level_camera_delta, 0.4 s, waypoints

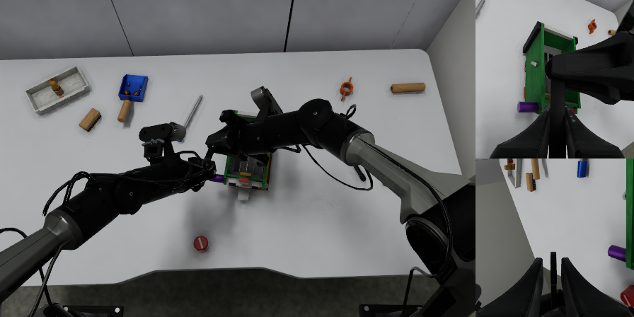R -47 673 326, -81 56 16, 50 82 -28, 17. L -65 674 275, 57 68 47, 81 -56 -16, 13. Camera 853, -1 92 40, 100 1 0

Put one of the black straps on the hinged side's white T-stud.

R503501499500500500501 L500500500500500500487
